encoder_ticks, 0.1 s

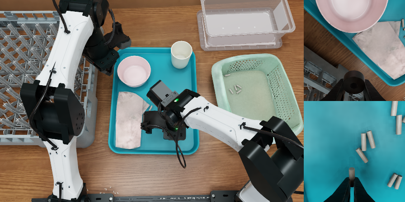R joints 43 100 60 -46 -1 -45, 230 -38 42, 4 7 -100, 100 -6 4, 4. L joints -10 128 125 -94 7 35, 392 157 158, -13 -11 -99, -70 -70 17, 21. Camera 9 19 868, 36 1 -93, -2 -100 -1
2538,3185,2733,1525,2035,1537,4,1931,3499,3467,982,2124,2448,21

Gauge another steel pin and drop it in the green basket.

2532,3084,2667,1736,2031,1665,0,1931,3499,3467,982,2124,2448,0
